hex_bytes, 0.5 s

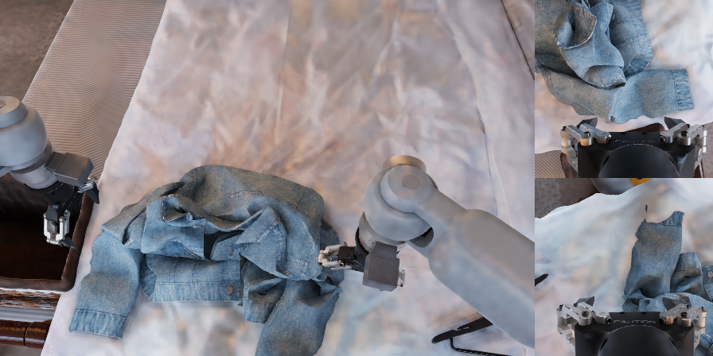R 157 791 329, -5 100 4, -97 -6 25, 101. L -359 789 448, 4 100 4, -25 5 -97, 101. Camera 990, 0 81 58, 100 0 0

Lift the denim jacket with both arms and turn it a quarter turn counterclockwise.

7DB9AB8D081B81A80400082764E8D07C77E67F0000
